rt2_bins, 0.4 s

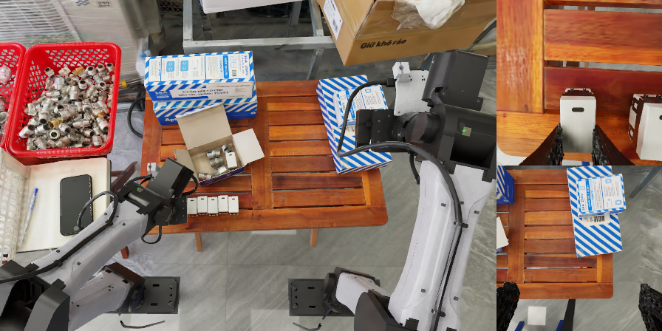R 274 -268 316, 47 2 -88, 2 -100 -1, 94. L 192 160 34, 22 6 -97, 8 -100 -5, 22. Camera -17 -25 900, 35 0 -94, 1 -100 1

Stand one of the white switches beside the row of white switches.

0 128 128 128 128 128 128 0 128 128 128 129 127 129 209
